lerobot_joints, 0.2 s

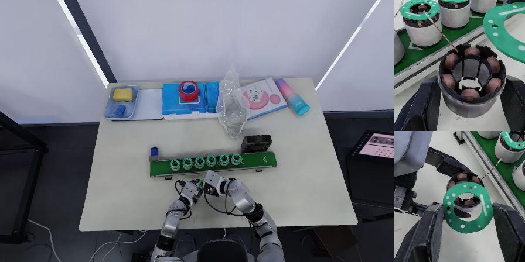R joints -44 -16 26 -16 1 77 47, 299 32 132, 29 67 -69, 92 -40 -1, 40. L joints -6 17 -12 -18 -7 37 -22, 312 63 74, 74 -51 -44, -57 -82 2, 44. Camera 51 51 1084, 46 1 -89, 0 -100 -2
{"right_j1.pos": -44.5, "right_j2.pos": -16.1, "right_j3.pos": 26.4, "right_j4.pos": -16.3, "right_j5.pos": 1.4, "right_j6.pos": 76.6, "right_j7.pos": 46.7, "right_grip.pos": 50, "left_j1.pos": -6.0, "left_j2.pos": 17.3, "left_j3.pos": -12.2, "left_j4.pos": -18.5, "left_j5.pos": -6.6, "left_j6.pos": 37.4, "left_j7.pos": -21.7, "left_grip.pos": 55}

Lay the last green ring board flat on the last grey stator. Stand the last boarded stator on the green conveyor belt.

{"right_j1.pos": -47.1, "right_j2.pos": -10.1, "right_j3.pos": 28.5, "right_j4.pos": -5.6, "right_j5.pos": 0.0, "right_j6.pos": 71.9, "right_j7.pos": 43.6, "right_grip.pos": 37, "left_j1.pos": -6.0, "left_j2.pos": 17.3, "left_j3.pos": -12.2, "left_j4.pos": -18.5, "left_j5.pos": -6.6, "left_j6.pos": 37.4, "left_j7.pos": -21.7, "left_grip.pos": 41}
